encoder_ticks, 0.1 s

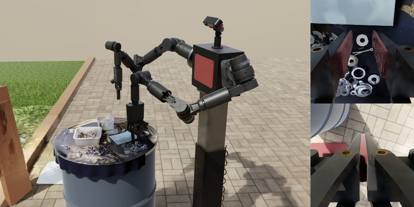R joints -73 51 120 -111 61 134 28, 445 -436 98, 2 0 -100, 0 -100 0, 0. L joints 19 95 -54 -60 -46 105 9, 476 86 18, 0 -1 -100, -97 -23 0, 26. Camera 937 1676 838, -32 -88 -34, -94 34 0
1213,2624,3411,790,2738,3576,2372,0,2259,3131,1439,1367,1519,3247,2156,26

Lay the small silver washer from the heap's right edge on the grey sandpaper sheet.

1213,2624,3411,790,2738,3576,2372,0,2262,3127,1451,1365,1512,3241,2149,26
